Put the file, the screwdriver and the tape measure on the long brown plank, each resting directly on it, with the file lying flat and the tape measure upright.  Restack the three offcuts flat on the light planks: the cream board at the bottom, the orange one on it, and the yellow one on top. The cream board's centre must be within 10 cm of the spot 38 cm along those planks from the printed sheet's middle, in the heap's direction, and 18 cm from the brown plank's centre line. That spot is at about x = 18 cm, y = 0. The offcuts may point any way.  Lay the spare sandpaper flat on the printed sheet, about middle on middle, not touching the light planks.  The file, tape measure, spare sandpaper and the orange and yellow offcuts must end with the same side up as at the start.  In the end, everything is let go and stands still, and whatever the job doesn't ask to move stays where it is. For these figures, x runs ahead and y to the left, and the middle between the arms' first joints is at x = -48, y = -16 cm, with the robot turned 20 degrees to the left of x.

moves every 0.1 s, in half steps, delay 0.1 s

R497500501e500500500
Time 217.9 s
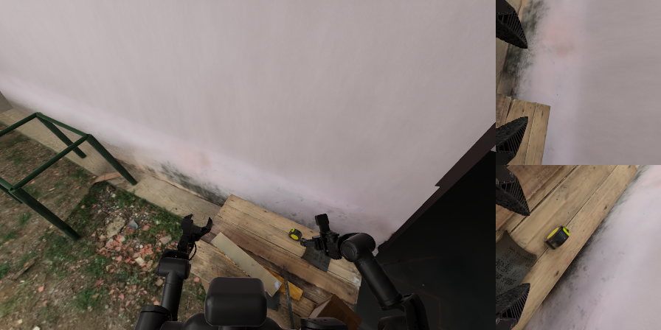C546 R584769385491582557598496521095e619711279 L442771420517528595598501482095e424765275

R487502499499498502500e500500504
R474504497498496504500e499500506
R461506497498496504500e499498511
R447506496497494505500e497498514
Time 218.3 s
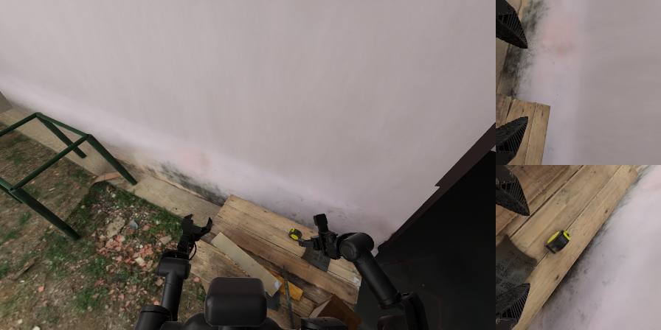C546 R581770384489582556597498522095e619711280 L442771420517528595598501482095e424765275

R436508492496490507500e498498517
R430508491496490507500e497496519
R425510483494490506500e495494522
R420510479493490508500e495492525
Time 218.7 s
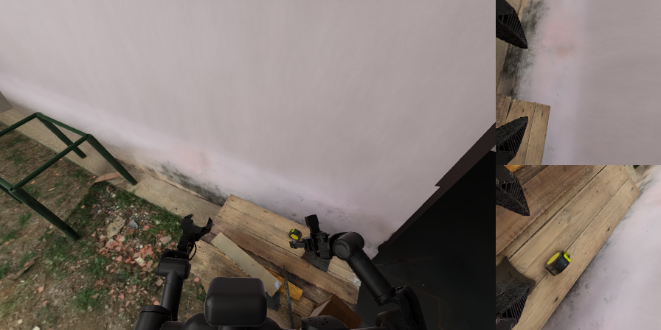C546 R568772382482584552596503528095e618710283 L442771420517528595598501482095e424765275

R419510473492490507500e495490525
R420514467490490506500e493488528
R423514462488490505500e493486528
R432516458486492504500e493482528
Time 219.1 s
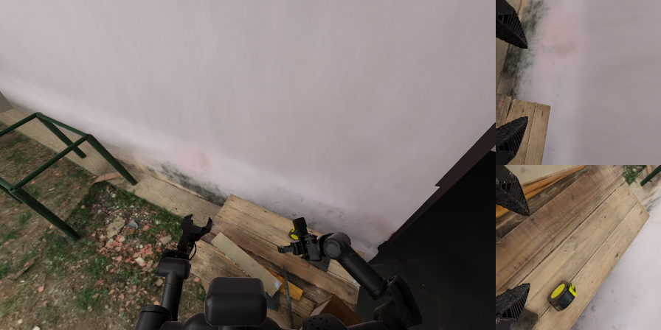C546 R552775375475586544594511533095e617708288 L442771420517528595598501482095e424765275

R439516453486494501500e494480527
R448518446484494500500e494476527
R456520444482496499500e495474525
R470522442481498497500e495472522
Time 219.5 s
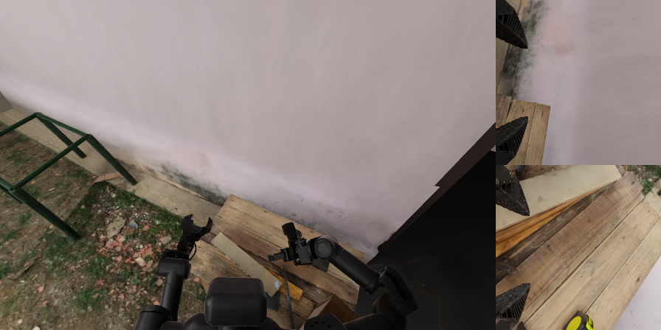C546 R540780364471590532592517535095e616704293 L442771420517528595598501482095e424765275

R481522439482500495500e496470520
R491522438482502492500e498468517
R504524436479504488500e496468516
R513522439479506488500e497468514
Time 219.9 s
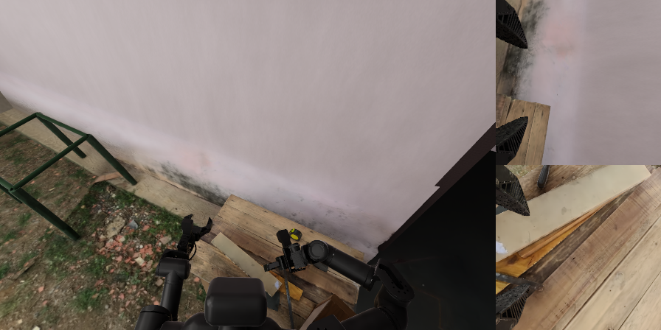C546 R536785351475595518593518530095e616699297 L442771420517528595598501482095e424765275

R520520438480508487500e500466509
R528518440480508487500e499466506
R532516442482508488500e500468504
R538512448484512484500e500468500
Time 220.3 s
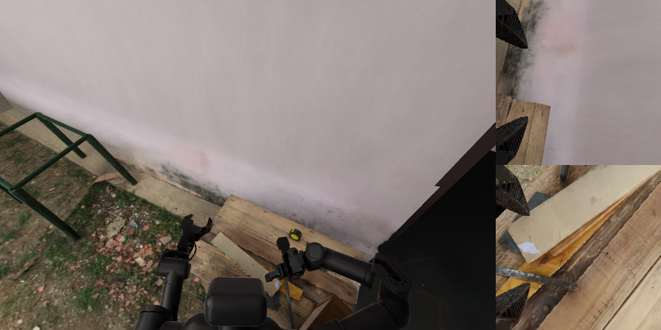C546 R540790338484599504596514522095e615692299 L442771420517528595598501482095e424765275

R540510449484512484500e500470500
R540508453484510487500e500472500
R539506458486510488500e501474498
R535502462488510489500e502478496
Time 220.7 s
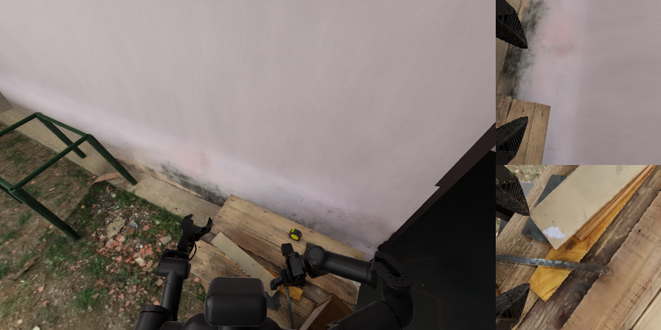C546 R548792327494600493599507512095e615687299 L442771420517528595598501482095e424765275

R529502468490508490500e501482498
R525500475491508491500e501486498
R517500482494506494500e501490498
R510500490e501494498
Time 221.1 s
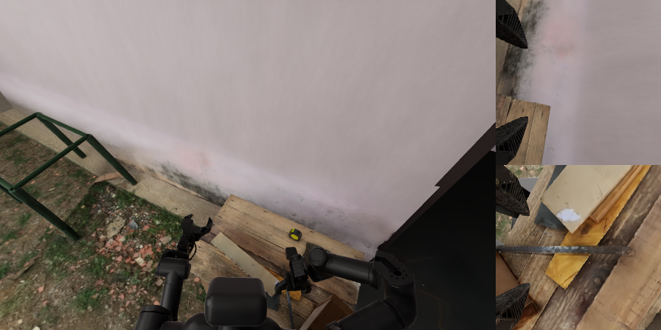C546 R554792321500599486600501506095e615684298 L442771420517528595598501482095e424765275

R505500496e500496500
hold
hold
hold
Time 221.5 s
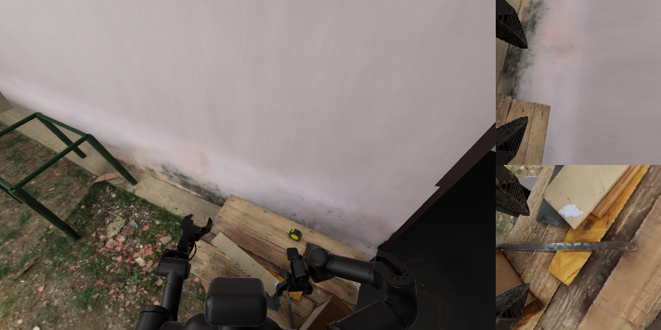C546 R555792320500599485600500505095e616683298 L442771420517528595598501482095e424765275

hold
R495520488500500500460
R495538481501500498460
R496534475498500499460
R496528482497500501460
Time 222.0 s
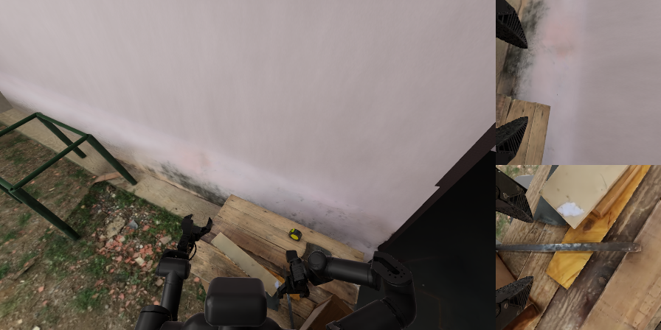C546 R554797319501599487600500505071e615684299 L442771420517528595598501482095e424765275

R499528490498500499474
R500526491498500499485
R500522491498500499493
R502514496
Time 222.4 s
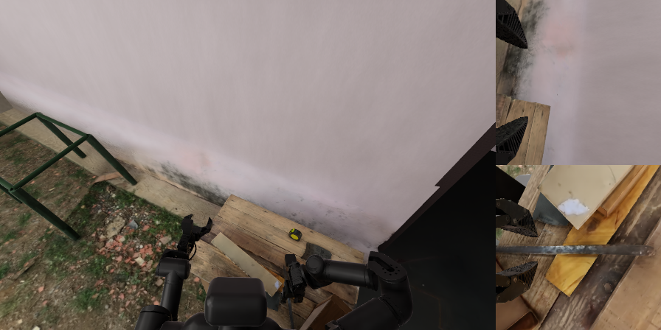C546 R553801317501599486600500505039e614686300 L442771420517528595598501482095e424765275

R501512498
R501514498
R501516498
R501516498
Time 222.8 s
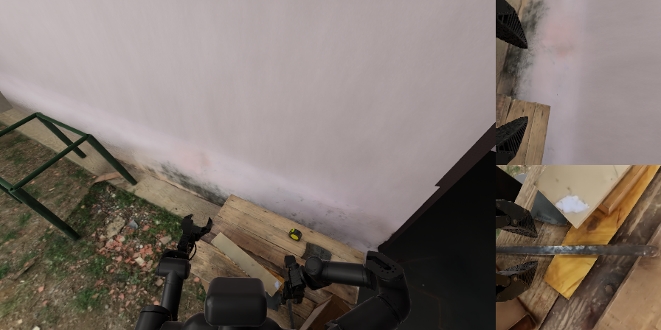C546 R553804316501599486600500505038e614687301 L442771420517528595598501482095e424765275

R503512499
R503506499500500500462
R503504499500500500462
R501504498500500500471
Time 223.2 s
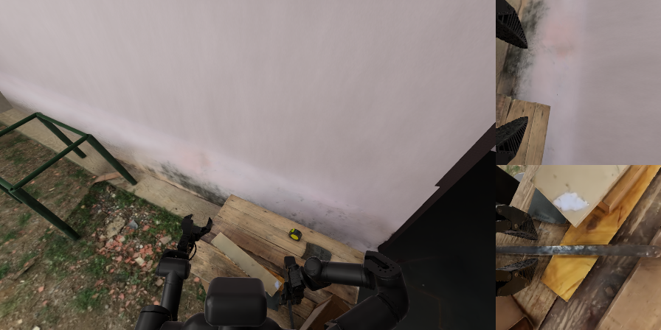C546 R553806316501599486600500505022e613688302 L442771420517528595598501482095e424765275

R501502498500500500487
R501502498500500500487
R503502499500500500487
R502502501502510501490
R502500501503520499490
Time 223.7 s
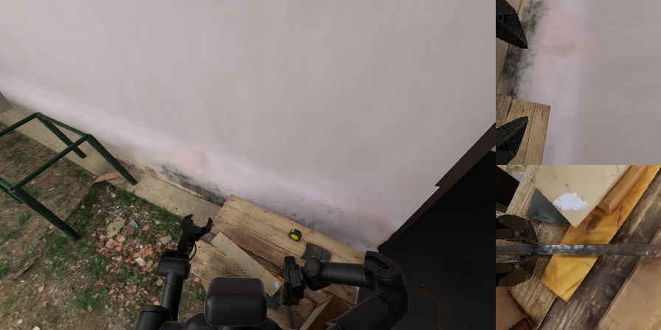C546 R553806316500599486600500504014e614688302 L442771420517528595598501482095e424765275

R502500501503526499490
R504500502500524500490
R504492500498514499490
R505482503
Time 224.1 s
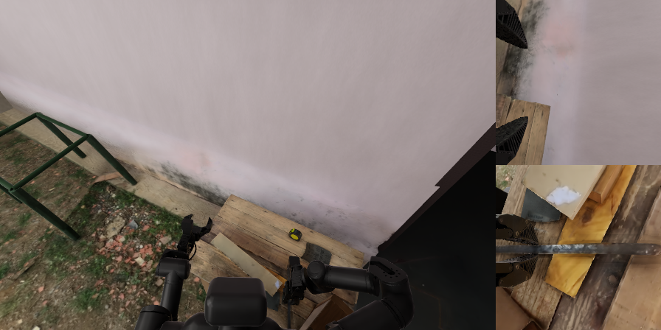C546 R553806317498599487599500489014e616689298 L442771420517528595598501482095e424765275

R501462514
R501446523
R499464522
R498486515
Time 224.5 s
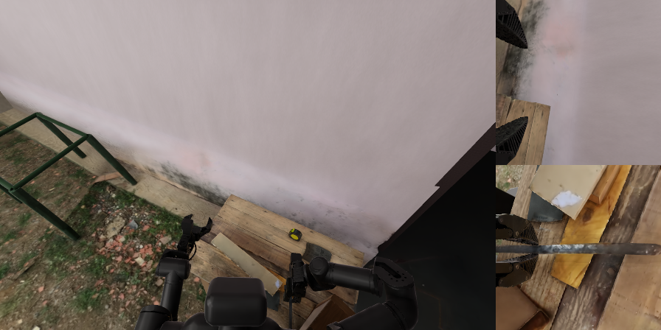C546 R554799318499599486599499488014e617687296 L442771420517528595598501482095e424765275

R500496504
R498496504
R498496504
R501496503
R501498503
hold
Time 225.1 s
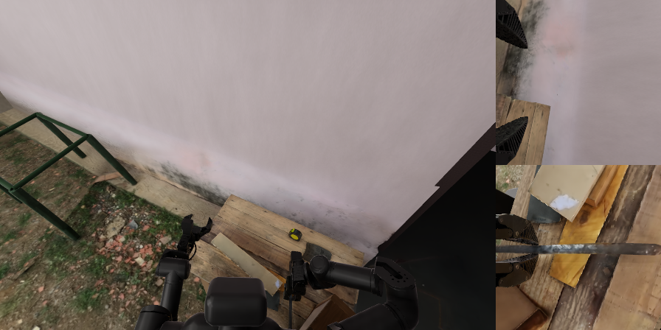C546 R554798319499599487599500488014e617686296 L442771420517528595598501482095e424765275

hold
R500490512
R499482522
R498466558502498501490
R495456579502494501490
R499460589502480496490
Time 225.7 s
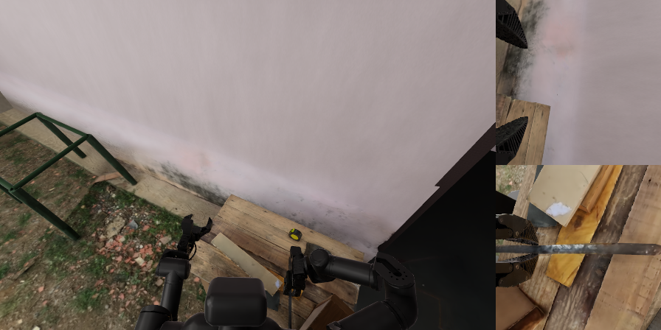C546 R554793325498599486599500489014e615684299 L442771420517528595598501482095e424765275

R502470579499466497490
R505480569499462497490
R508486564499462497490
R507492554497462496490
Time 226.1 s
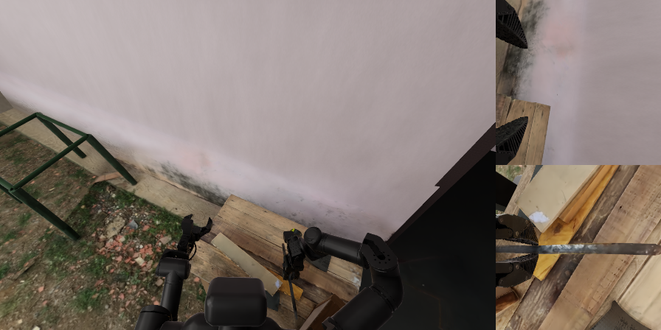C546 R554787340503599485599499512014e606679311 L442771420517528595598501482095e424765275

R507496550497462496490
R507500545495462497490
R506502542495462497490
R506506542496462498490
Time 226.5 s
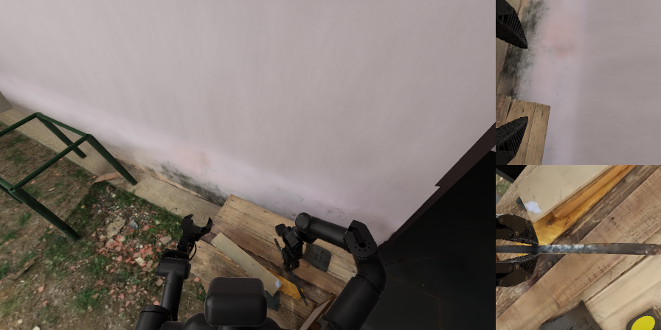C546 R557786349509598484592498540014e596678321 L442771420517528595598501482095e424765275

R506508540496462498490
R505514537496464498490
R503520536496464500490
R503530531494462499490
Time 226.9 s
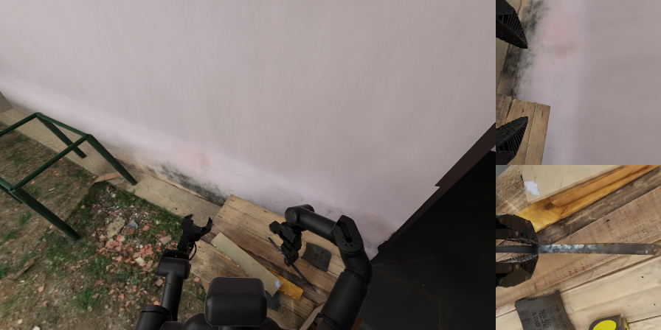C546 R560788358516598485577497564014e588682327 L442771420517528595598501482095e424765275

R500538530494464499490e461506522
R493528512495478502490e469482515
R508522507497482496490
R510526510499482497490
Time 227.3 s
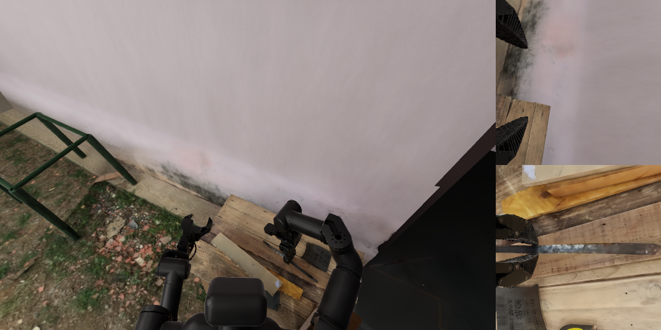C546 R560794363519597486562499578014e582684331 L442771420517528595598501482095e424765275

R502530501496484498490
R504526497496488498490e476488510
R503520499498490499490e477482508
R511512501499494497490
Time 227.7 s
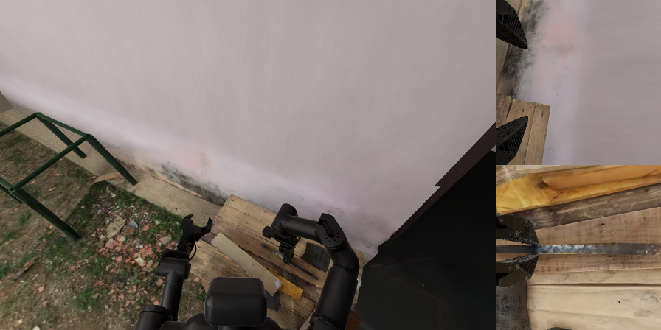C546 R560799364520597487554500584014e579684332 L442771420517528595598501482095e424765275

R506512501
R504514497498498499490
R503516499
R503514499
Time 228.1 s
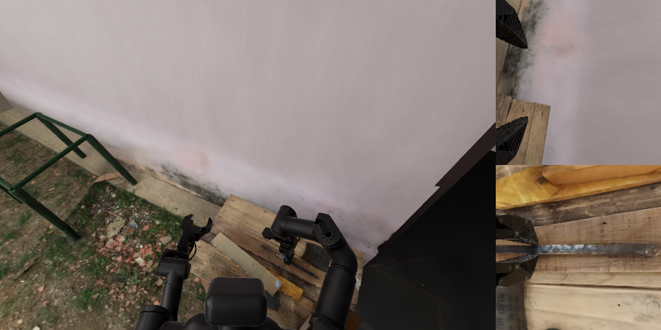C546 R561802365521597487552500585014e577683333 L442771420517528595598501482095e424765275

R504510497499498497517
R504506497498498499517e489494503
R503504499500500500515e492492502
R506500501501500498507
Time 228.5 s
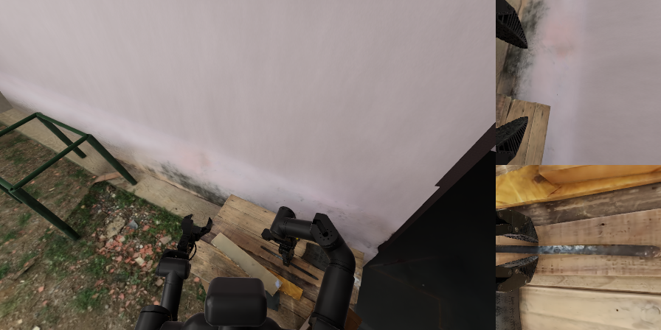C546 R560803364521597487551500586025e576684333 L442771420517528595598501482095e424765275

hold
hold
hold
hold
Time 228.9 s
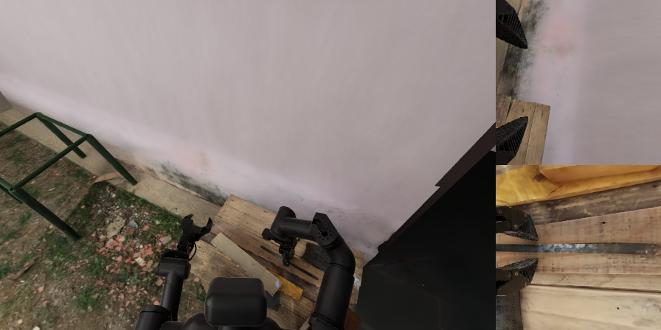C546 R561803365522597487551500586028e576683333 L442771420517528595598501482095e424765275

hold
hold
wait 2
R497484501500500500531
R495470502500500500531
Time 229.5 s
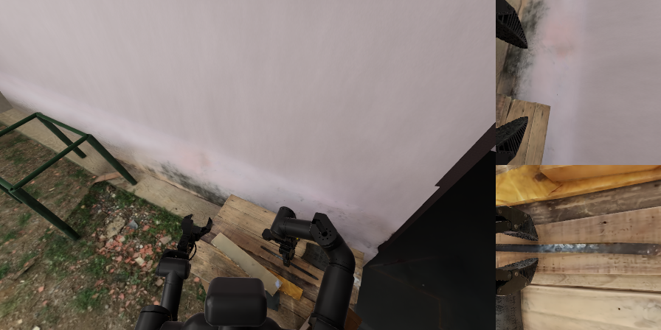C546 R561803364522597487551500586031e577682333 L442771420517528595598501482095e424765275

R503442524506500510525
R509422546512500520510
R525428562517502523500
R528448561516502525500
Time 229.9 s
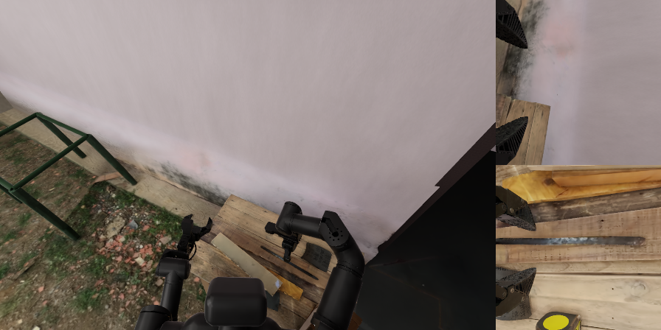C546 R561794368516598490551500586058e581676330 L442771420517528595598501482095e424765275

R530464549513502521500
R531468551513502521500
R530472558515502527500
R532476550513502521500
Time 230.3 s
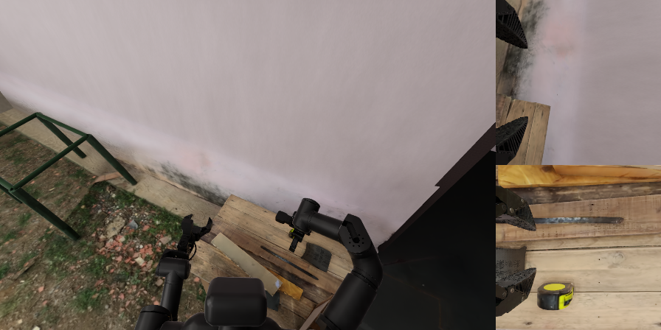C546 R566785382496600502550500587058e593672322 L442771420517528595598501482095e424765275

R531486542509504516500
R522492542508502514500
R524496539506502510500
R519500529504502509500e502504501
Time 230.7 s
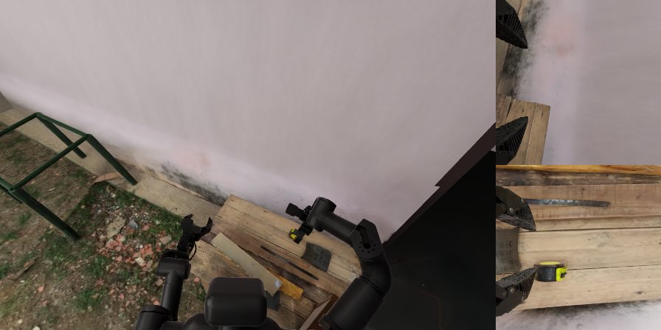C546 R570781391484598510550500586058e598673318 L442771420517528595598501482095e424765275

R516500525503502506500
R515498518503500504500
R509502516
R508510511501500503500
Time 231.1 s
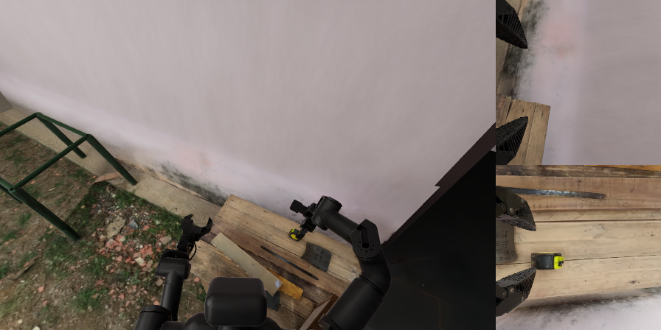C546 R573781396480597512551500586058e598674318 L442771420517528595598501482095e424765275

R504512509
R504510509501502503500
R503508511
R502506508
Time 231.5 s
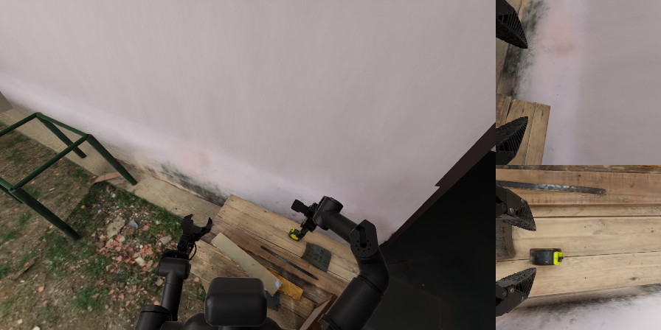C546 R574783398479597513551500586058e598676319 L442771420517528595598501482095e424765275

R498502504
hold
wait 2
R500526512
R504548518
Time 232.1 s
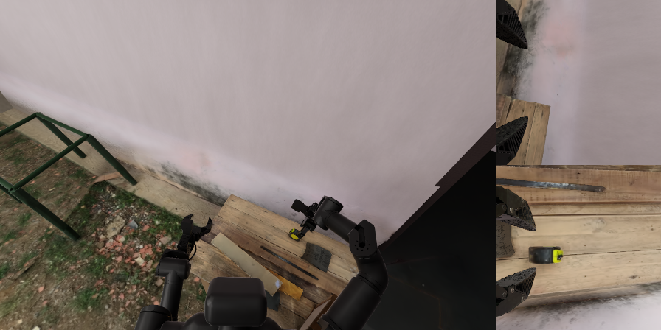C546 R574784400478597513551500586058e597677320 L442771420517528595598501482095e424765275

R505554512500502500500
R502546505
R498538504
R495534502
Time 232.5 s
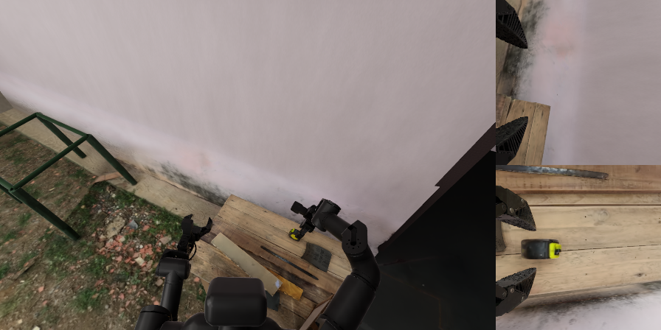C546 R575793402478597514552499585058e595683323 L442771420517528595598501482095e424765275

R495526502
R497520501
R499516502
R499516502
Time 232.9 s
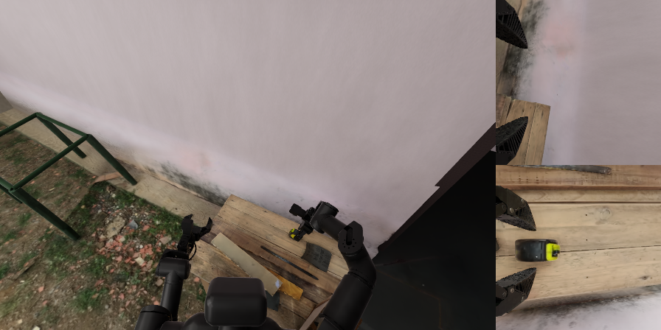C546 R574798402478597514552500586058e593686324 L442771420517528595598501482095e424765275

R498516504
R499516502
R499510502
R499504502500500500460
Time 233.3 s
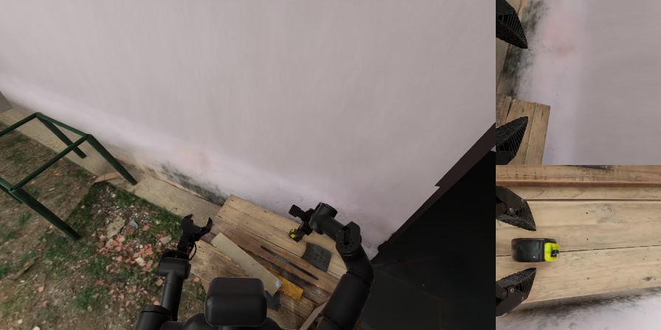C546 R574801402478597514552500586058e593688325 L442771420517528595598501482095e424765275

R499502502500500500460
R499502502500500500460
R500500500500500500466
R498500499500500500467
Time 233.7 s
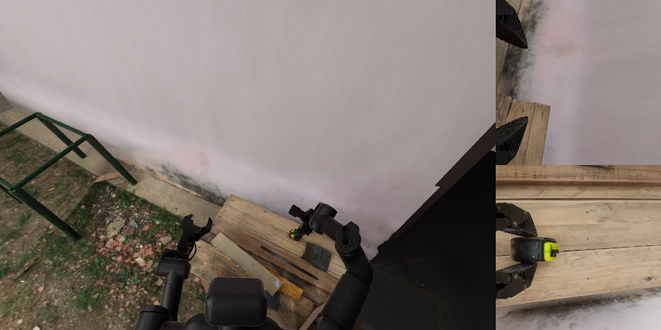C546 R574801403478597514552500585034e592688325 L442771420517528595598501482095e424765275

R498500499500500500467
R498492499500500500467
R500482500
R504462497
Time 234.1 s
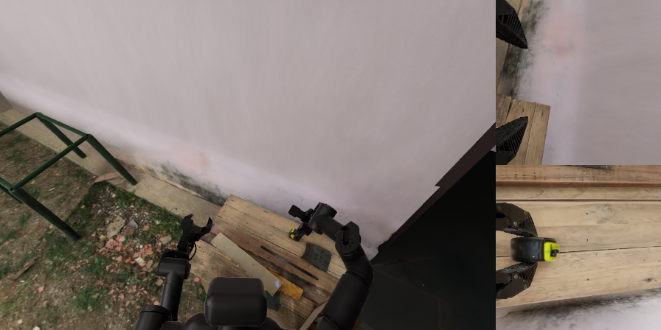C546 R573801402478597513552500586034e593688325 L442771420517528595598501482095e424765275

R507446495
R510452490
R512466486
R512484491
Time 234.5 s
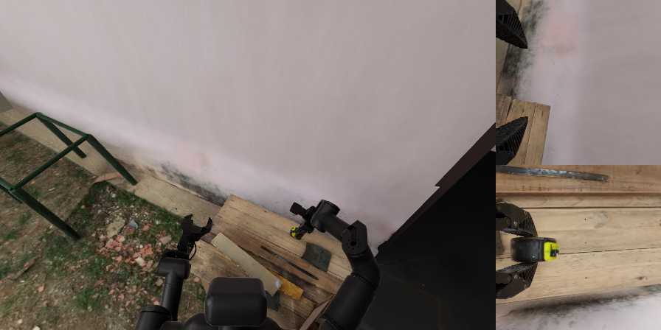C546 R574793400478597513552500586034e595683322 L442771420517528595598501482095e424765275

R507494499
R504498502
R504498500
R504498500
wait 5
R506494489
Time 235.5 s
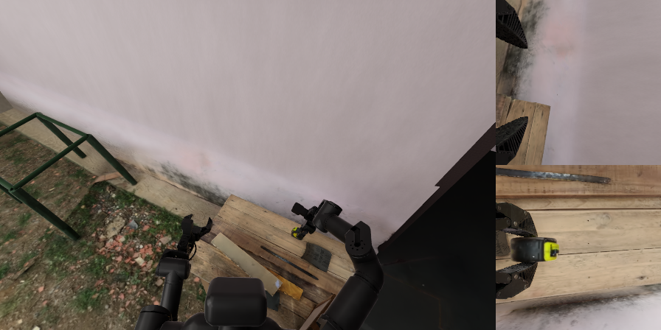C546 R575791399478597514552500585034e597681320 L442771420517528595598501482095e424765275

R513488477
R525482459
R533480445
R533482445
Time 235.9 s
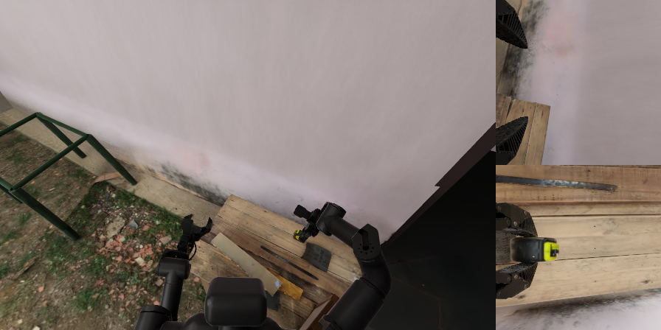C546 R578789393478597513551500586034e602679316 L442771420517528595598501482095e424765275

R533486445504500502490
R535488441
R536490435
R522492460
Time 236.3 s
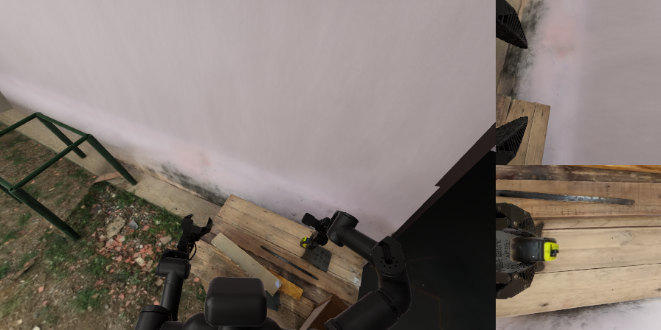C546 R586787381478597514551499586034e611677304 L442771420517528595598501482095e424765275

R520494459
R527496447501500498490
R534498434
R518496460
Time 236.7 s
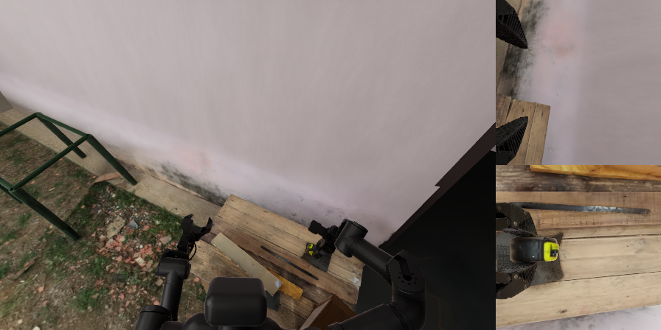C546 R592787371480597515551498586034e617678293 L442771420517528595598501482095e424765275

R520496461
R529498447
R533502436
R515500460
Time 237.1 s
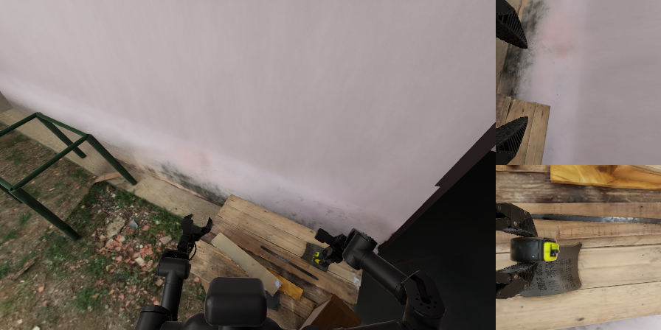C546 R598787361480597514551498586034e622683279 L442771420517528595598501482095e424765275

R514500462504502505490
R526504448
R522512439
R511506463
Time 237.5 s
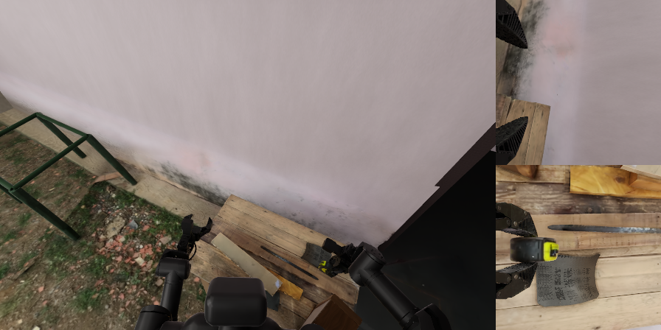C546 R603788350480597515551497586034e624696263 L442771420517528595598501482095e424765275

R512514470
R515520469
R514524467
R511518472
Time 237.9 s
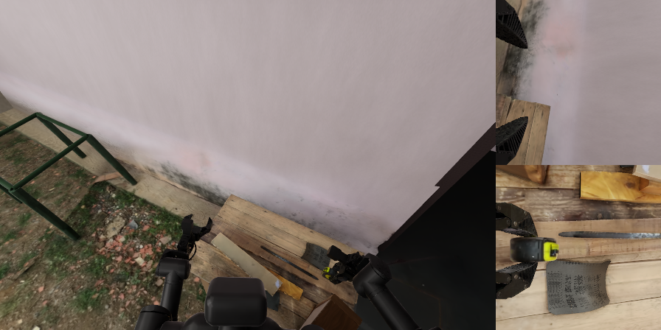C546 R606791344479596516552497586034e622704254 L442771420517528595598501482095e424765275

R510514478
R507510483
R503510490
R503512495
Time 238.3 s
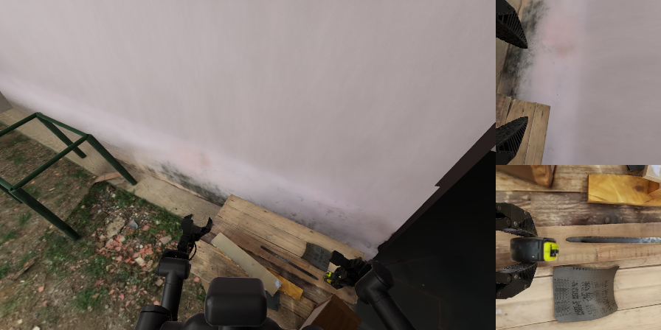C546 R608793341479596516552497586034e621706250 L442771420517528595598501482095e424765275

R504516497
R502516496
R501512498
R500506500501500498522
